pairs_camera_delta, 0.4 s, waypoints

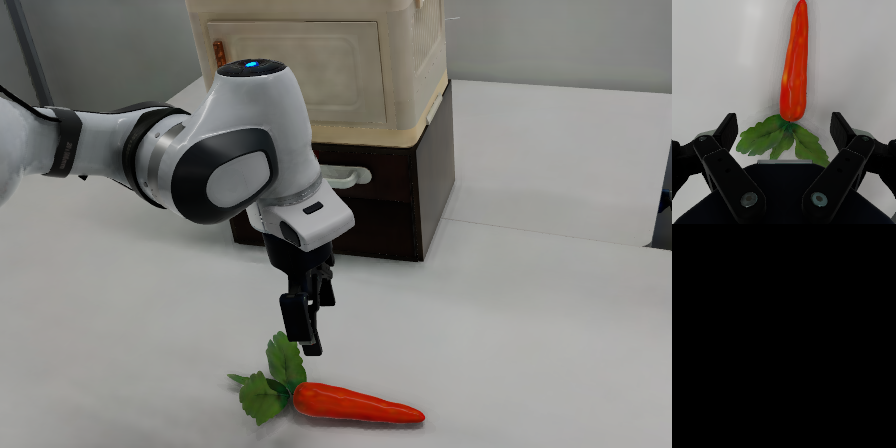R -19 130 935, 19 83 53, -18 56 -81, 89. Camera 751, -12 -83 -55

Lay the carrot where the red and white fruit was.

position x=-12 y=+10 z=-11 rotation rx=+1.7 ry=+1.2 rz=+4.8 grip=+1
